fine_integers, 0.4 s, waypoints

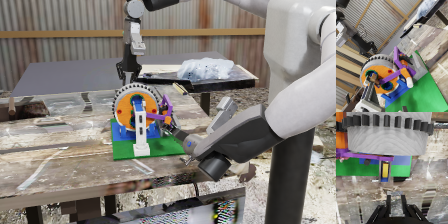R 550 -166 145, 12 8 -99, 98 17 13, 18. L 423 142 89, 37 -92 -14, -64 -14 -76, 32. Camera 489 1137 531, -6 -93 -36, -100 6 0
55022,-16607,14507,19871,23733,2156,1803,42251,14235,8868,11486,-19079,19098,3239

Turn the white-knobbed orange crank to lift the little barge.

52170,-33326,16280,18235,24229,5323,1774,40601,9957,5717,12618,-17074,16053,3266
